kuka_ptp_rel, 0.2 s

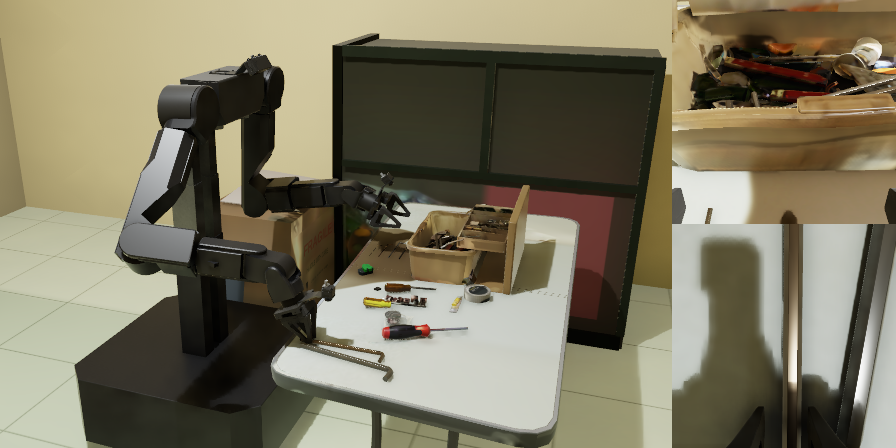R joints -2 42 16 -93 -42 -13 60, 386 -380 14, 41 0 -91, 1 -100 0, 21. L joints -5 -5 1 105 5 0 -32, 437 230 98, 92 -1 -38, -1 -100 0, 99. Camera 936 -1734 818, -32 88 -34, 94 34 0

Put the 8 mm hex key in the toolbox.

R: PTP_REL {A1 -0.16, A2 -0.09, A3 0.10, A4 0.02, A5 0.12, A6 -0.30, A7 0.23}
R: GRIP(0.0)
L: GRIP(99.1)
